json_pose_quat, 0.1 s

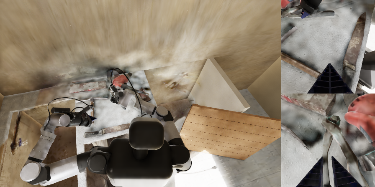R 529 206 34, 53 44 -73, 64 -77 0, 21. L 291 316 120, 40 -53 -74, -80 -60 0, 0. Camera -150 15 1124, 55 -2 -83, 0 -100 3
{"right": {"position": [0.529, 0.206, 0.034], "rotation": [0.128, -0.874, -0.316, -0.347], "gripper": 0.021}, "left": {"position": [0.291, 0.316, 0.120], "rotation": [0.161, 0.837, -0.414, 0.320], "gripper": 0.000}}

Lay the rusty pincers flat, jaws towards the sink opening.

{"right": {"position": [0.529, 0.207, 0.036], "rotation": [0.128, -0.872, -0.317, -0.350], "gripper": 0.000}}
